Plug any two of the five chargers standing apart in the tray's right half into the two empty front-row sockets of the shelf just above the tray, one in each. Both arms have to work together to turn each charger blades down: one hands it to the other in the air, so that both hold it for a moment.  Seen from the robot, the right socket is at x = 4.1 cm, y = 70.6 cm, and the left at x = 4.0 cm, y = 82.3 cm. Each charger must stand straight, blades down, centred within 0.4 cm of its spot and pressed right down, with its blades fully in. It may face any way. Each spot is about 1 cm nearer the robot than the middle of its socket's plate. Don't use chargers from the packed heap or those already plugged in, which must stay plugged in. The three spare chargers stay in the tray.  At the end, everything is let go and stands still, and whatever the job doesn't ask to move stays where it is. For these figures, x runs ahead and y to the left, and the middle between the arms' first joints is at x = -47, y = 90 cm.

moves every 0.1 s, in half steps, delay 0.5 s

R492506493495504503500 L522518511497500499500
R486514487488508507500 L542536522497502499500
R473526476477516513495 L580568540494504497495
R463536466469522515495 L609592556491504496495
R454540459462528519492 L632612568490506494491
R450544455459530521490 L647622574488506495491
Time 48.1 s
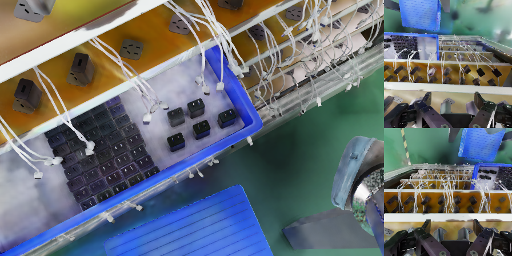C575 R572612358475589539414498449087 L371609245477587543413501450087

R447546454457532522493 L653628577488506495491
R446548452455532523493 L658632577488508495493
R444548453455534523493 L658634579488508495492
R443548452455534523495 L658634579488508495494
R443550452455534523493 L658634579486506496492
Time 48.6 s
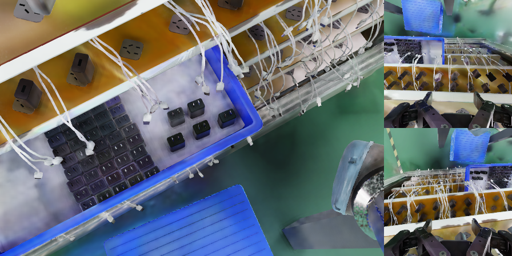C575 R567616354472591531410487458082 L384619252479589540412501452084

R445550451455534523494 L658634579486506496493
R445550451456532524493 L661634579486506496492
R445550451456532524493 L661636579488506495493
R443548452456532524493 L661636579488508495492
R443548452455532523493 L660636578487508493494
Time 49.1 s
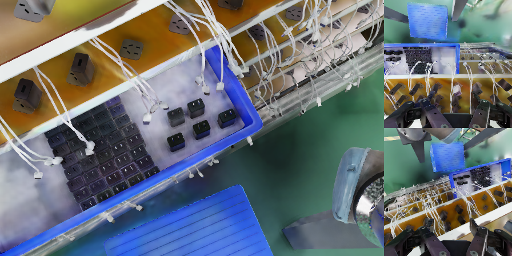C575 R559623347465593515407469479074 L407639264483592535411501455075

R443548452455534523493 L660636578487508493492
R443548452454534524493 L660636578487506493493
R443548452454534524493 L659634580488506495492
R443548452454532524494 L659634580488506495493
R443548452455532523493 L659636580488506495492
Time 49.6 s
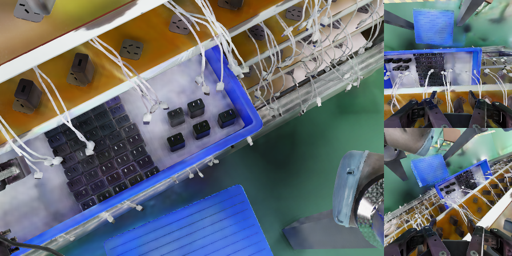C575 R551630340455589501411455503066 L431659276486595529409500458066

R443548452455532523493 L659636580488508495494
R443548452455532523493 L654642579488506495494
R443546452456534524493 L649648577488506495495
R443546452456534524493 L636660575491504496500
R444546453456534524494 L625672572494504497500
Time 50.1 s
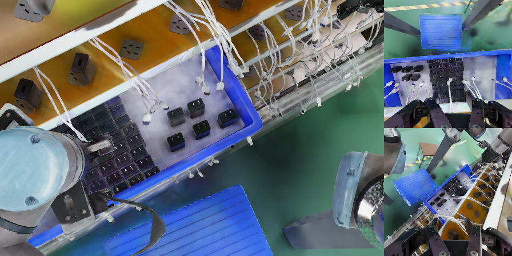C575 R543638332444582490419449530058 L455679288490597523408500462058

R450542459459530521494 L600660561
R457536464464526518495 L581648551
R470526475475518512500 L553606534
R481516483484512509500 L535568522
R490508490491506505500 L520538512
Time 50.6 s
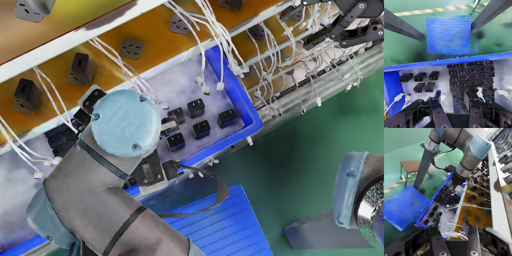C575 R534645325432571483433449554050 L478701300493598518406500465051

R494504494 L510520506
R496502497 L506510503
L503504501
hold
hold
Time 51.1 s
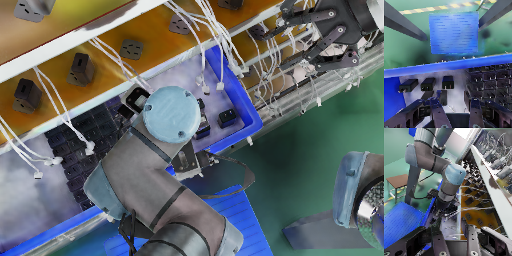C575 R528650320424562481445454570044 L489720307494598516406500466050

hold
hold
L501508502500496500500
L503518501500492500500
L504538503500488500500
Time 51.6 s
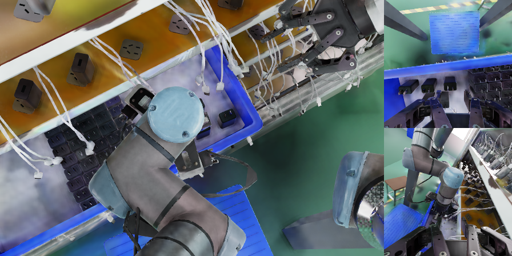C575 R528650320423561480446455571044 L490722308494598516406500466050

L506552503500486500500
L504564503500490500500
L503570501500492500500
L501566502
L500558500
L498542501
L497528499
L497516499500500500464
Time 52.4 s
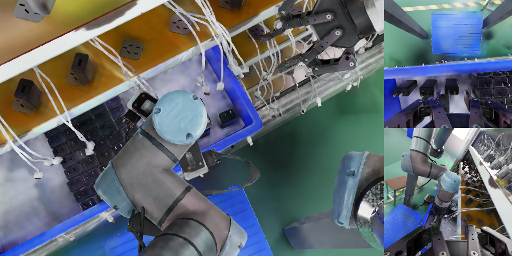C575 R528650320423561480446455571044 L490728308493598516408500461050

L497510499500500500464
L497506499500500500464
L497504499
L497502499498500501476
L497502499498500501479
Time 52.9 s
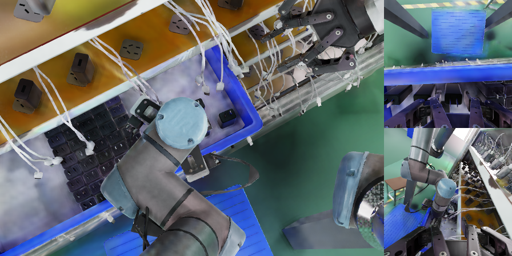C575 R528650320423561480446455571044 L491735308493598516409500459050

L497502499498500501479
L497474499498500501479
L497446499
L499396498
L501350502503500498490
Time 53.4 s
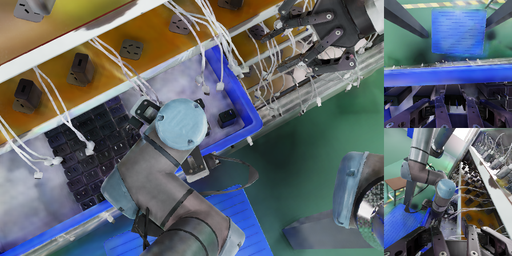C575 R528650320423561480446455571044 L491736308493598516409500459036

L503326501520502482490
L506314499539504467490
R488510495 L507330496556506453490
R475520489 L508346493570506440490
R452538479 L508362493578508434490
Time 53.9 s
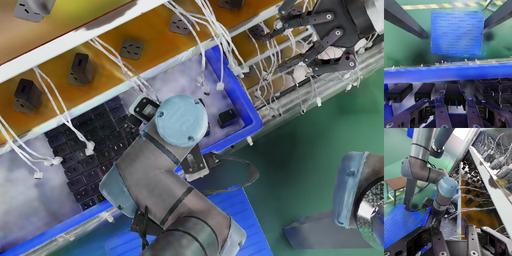C575 R528650320423561480446455571044 L490731308493599515409499459036

R433552471 L509372491582508429490
R420564464 L508376489584508428490
R411570460 L505376488584508428490
R408574458 L502380487584508428490
R406576454 L501378486585508427490
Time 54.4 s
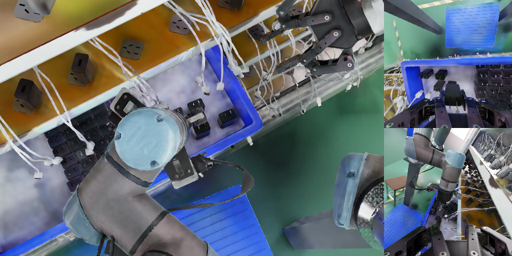C575 R527651320423561480446455571044 L491707308510593535410524463036

R415568458 L500390484578506434490
R426560461 L498402485570506440490
R448540472 L497428486551504456490
R466526480 L496454489533502473490
R482514487 L496474493519502485490
